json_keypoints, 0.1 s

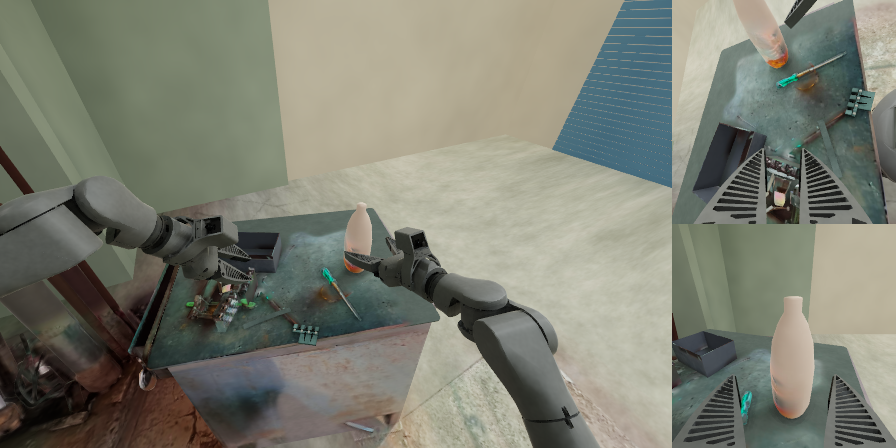R 603 -65 144, 83 43 -35, 46 -89 0, 119. L 521 241 149, 47 -33 -82, -88 -24 -41, 44. Base. Camera 54 24 622, 81 0 -59, 0 -100 0
{"right": {"points": [503.1, -116.3, 185.9, 571.3, -2.8, 144.8, 635.0, -126.3, 144.1]}, "left": {"points": [464.0, 281.0, 246.8, 492.3, 233.6, 135.5, 548.9, 249.3, 161.9]}, "base": [0.0, 0.0, 0.000]}

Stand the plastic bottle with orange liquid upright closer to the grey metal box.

{"right": {"points": [503.1, -116.4, 185.9, 571.4, -2.9, 144.7, 635.0, -126.5, 144.1]}, "left": {"points": [463.9, 280.9, 246.7, 492.2, 233.5, 135.4, 549.1, 249.4, 161.9]}, "base": [7.3, 3.8, -0.009]}
